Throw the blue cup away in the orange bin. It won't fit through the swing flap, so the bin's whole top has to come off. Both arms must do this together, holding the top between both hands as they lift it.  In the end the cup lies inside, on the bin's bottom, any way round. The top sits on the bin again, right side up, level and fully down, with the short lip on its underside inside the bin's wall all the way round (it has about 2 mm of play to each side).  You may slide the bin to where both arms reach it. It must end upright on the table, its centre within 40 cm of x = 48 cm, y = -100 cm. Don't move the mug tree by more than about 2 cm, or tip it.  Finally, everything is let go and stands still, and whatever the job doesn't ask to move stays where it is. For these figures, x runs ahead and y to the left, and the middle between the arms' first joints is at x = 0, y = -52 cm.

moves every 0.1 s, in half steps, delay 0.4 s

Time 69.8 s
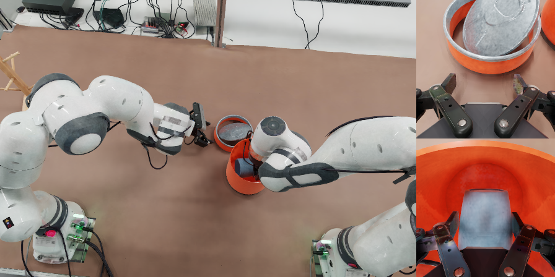C563 R550761348499600500516500401071e612612292 L511776394570570511516500401084e420641338

R493536511
R493538511
R493540511
R493534509
R493530509
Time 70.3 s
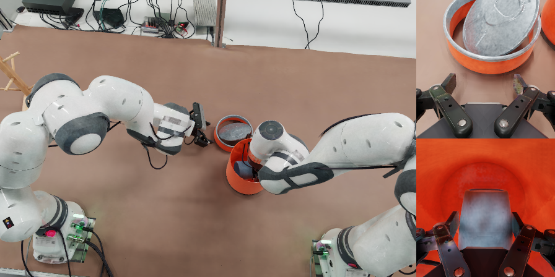C563 R550765347499600500517500401071e610613296 L511776394570570511516500401084e420641338

R491524509
R491520509
R491520509
R491518509
R491518509
